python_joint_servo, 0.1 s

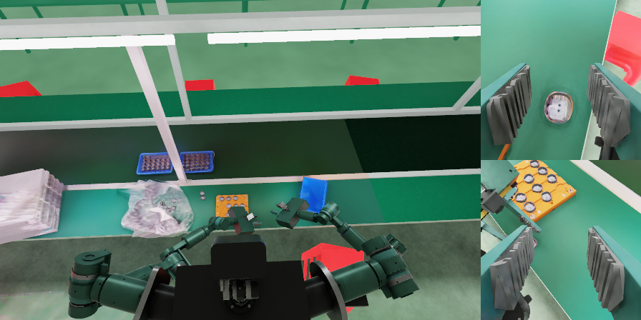R joints -92 58 73 -115 36 54 -7, 416 -199 175, 49 54 -69, 74 -67 0, 39. L joints 50 114 -62 -24 -45 25 51, 410 -108 46, 24 -74 -63, -94 -33 3, 40. Camera -137 1 1440, 56 -2 -82, -5 -100 -1
right.servo_j([-1.603, 1.010, 1.277, -2.011, 0.630, 0.942, -0.115])
right.gripper.move(0.039)
left.servo_j([0.872, 1.983, -1.075, -0.413, -0.778, 0.440, 0.885])
left.gripper.move(0.040)

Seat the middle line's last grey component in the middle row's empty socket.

right.gripper.move(0.037)
left.servo_j([0.839, 1.997, -1.106, -0.329, -0.862, 0.411, 1.004])
left.gripper.move(0.039)
